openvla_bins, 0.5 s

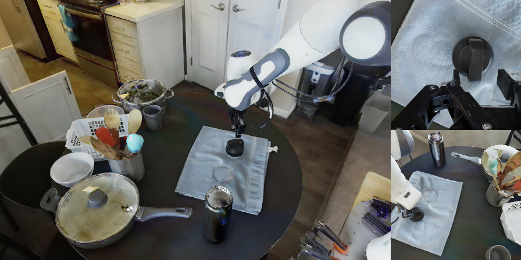R 169 7 1063, 6 75 66, 22 64 -74, 51. Camera 832, -1 -76 -65

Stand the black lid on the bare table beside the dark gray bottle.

128 128 128 128 128 127 149
